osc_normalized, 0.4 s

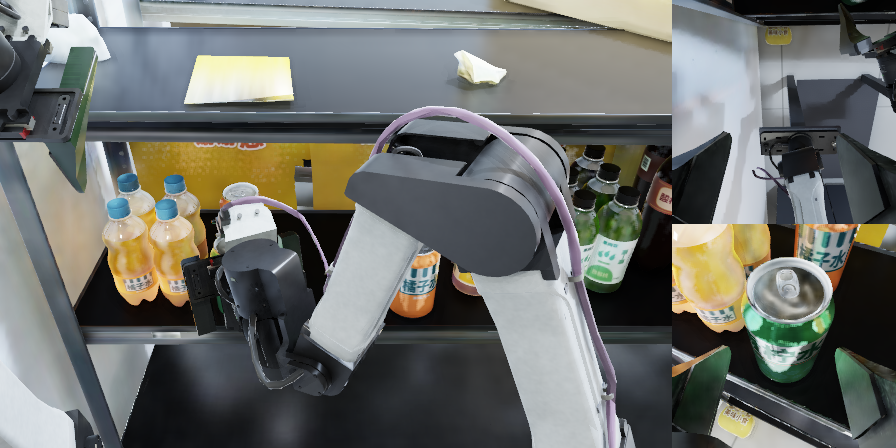R 316 124 68, 91 39 -17, 40 -92 2, 87. L 190 271 308, 44 -2 -90, -2 -100 1, 87. Camera -246 -4 566, 81 0 -58, 0 -100 0

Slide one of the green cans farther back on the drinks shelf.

[0.066, 0.030, -0.013, 0.005, -0.002, 0.011, -1.00, 0.000, 0.000, 0.000, 0.000, 0.000, 0.000, -1.00]
